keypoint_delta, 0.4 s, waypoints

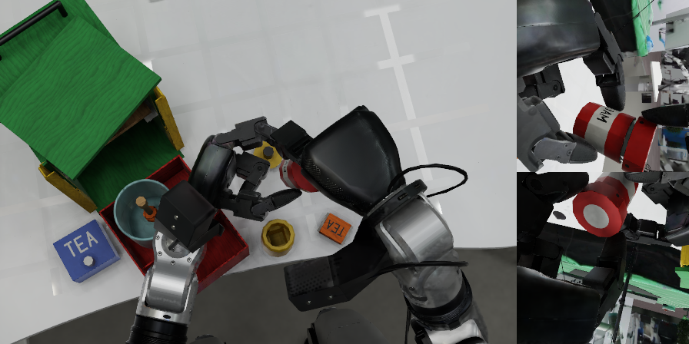R 56 710 175, -21 96 20, -74 -29 60, 50, tips -10 56 131, -8 116 129, -47 46 60. L 39 751 184, 100 -4 -4, -3 21 -98, 40, tips 0 -61 129, 0 -109 135, -43 -44 60. Camera 951, 0 97 24, 100 0 0

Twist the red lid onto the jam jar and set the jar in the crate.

R501499500462486527531513470t500500500i500501500m500500500 L500501500500504481500497522t499506501i499496500
